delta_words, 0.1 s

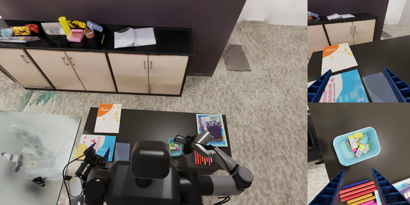R 233 1239 398, -21 96 20, 24 -14 96, 56. L -337 1174 374, 31 26 91, 95 -1 -32, 101. Camera 1379, 1 85 53, 100 -1 0

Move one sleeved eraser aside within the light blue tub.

R left 5 down 2 away 8 tipnear 2 ccw 3 tipright 3 close 3
